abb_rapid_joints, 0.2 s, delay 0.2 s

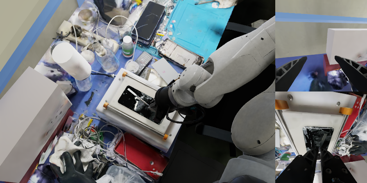R joints -63 12 17 -140 -75 -9 30, 266 -268 145, 45 14 -88, -2 99 15, 6. L joints 111 -81 -92 -124 -8 27 -6, 455 192 222, 95 -17 -26, -17 -99 2, 82. Camera 176 3 1012, 16 -32 -93, -89 -45 0
T_ROB_R: MoveAbsJ [-62.8,12.2,16.9,-140.0,-75.4,-8.8,30.0], vmax, fine, tool0;
T_ROB_R: g_MoveTo 6.0;
T_ROB_L: MoveAbsJ [111.2,-81.1,-92.0,-123.8,-7.8,26.7,-6.1], vmax, fine, tool0;
T_ROB_L: g_MoveTo 82.4;

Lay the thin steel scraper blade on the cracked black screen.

T_ROB_R: MoveAbsJ [-63.1,11.5,16.7,-139.5,-75.8,-8.3,30.5], vmax, fine, tool0;
T_ROB_R: g_MoveTo 0.0;
